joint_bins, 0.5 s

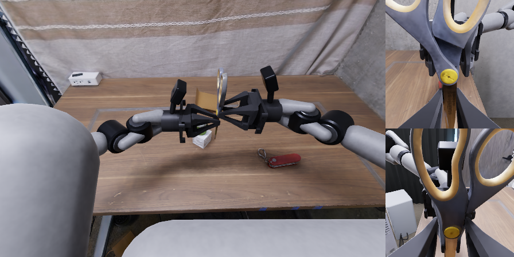R joints -9 65 -25 -130 51 -6 -52, 419 -15 265, 0 100 0, 100 0 0, 29. L joints -20 63 -43 -120 49 -14 -49, 418 0 232, 0 -100 0, -100 0 2, 14. Torso joints 707. Base. Camera 64 59 571, 69 0 -72, 0 -100 0

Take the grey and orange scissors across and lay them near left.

128 128 128 127 128 126 128 142 128 127 128 128 128 128 128 8 128 128 128 128
